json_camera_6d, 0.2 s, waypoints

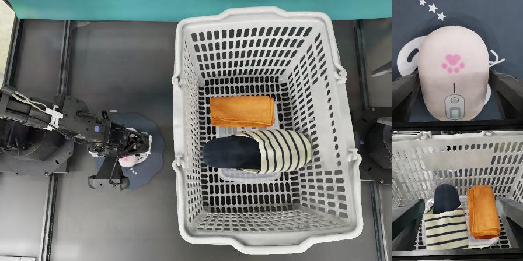R 272 -52 421, -91 7 40, 2 -97 23, 63. L -187 53 801, 3 25 97, -100 -1 4, 63. Camera 799, -4 -24 -97
{"right": {"position": [0.272, -0.052, 0.421], "rotation": [-0.404, -0.222, -0.887, 0.025, -0.972, 0.232], "gripper": 0.063}, "left": {"position": [-0.187, 0.053, 0.801], "rotation": [-0.019, 0.968, -0.251, -0.999, -0.010, 0.038], "gripper": 0.063}}

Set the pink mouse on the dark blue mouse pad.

{"right": {"position": [0.272, -0.051, 0.421], "rotation": [-0.393, -0.220, -0.893, 0.022, -0.973, 0.230], "gripper": 0.063}, "left": {"position": [-0.188, 0.047, 0.774], "rotation": [-0.015, 0.969, -0.248, -0.999, -0.005, 0.041], "gripper": 0.064}}
